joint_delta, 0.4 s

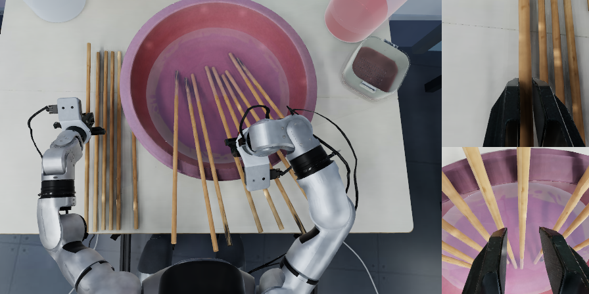R joints -119 -51 98 31 24 -71 85, 293 -89 187, 5 9 -99, -18 98 8, 27. L joints -54 55 -23 36 -63 49 2, 413 298 53, 70 2 -71, 7 -100 5, 10. Camera 155 4 859, 21 -7 -97, -1 -100 7

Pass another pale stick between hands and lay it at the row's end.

R473511559512513478459498 L508500487500519478490490
